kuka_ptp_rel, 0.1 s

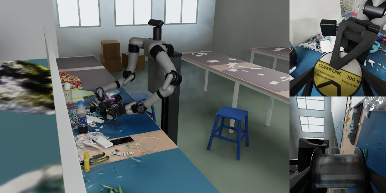R joints -3 -1 -9 -76 20 74 -63, 448 85 100, -6 99 -13, 9 -12 -99, 63. L joints -8 63 -51 -103 31 -25 -14, 433 106 126, 56 -78 -27, -81 -58 -1, 66. Torso joints 705. Base. Camera 907 1719 842, -39 -86 -34, -91 41 0

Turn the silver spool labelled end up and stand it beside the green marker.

R: PTP_REL {A1 -1.90, A2 -0.24, A3 -0.63, A4 4.56, A5 0.06, A6 -1.46, A7 -3.11}
R: GRIP(58.3)
L: PTP_REL {A1 0.05, A2 -0.05, A3 0.05, A4 0.18, A5 0.02, A6 -0.11, A7 -0.15}
L: GRIP(61.9)
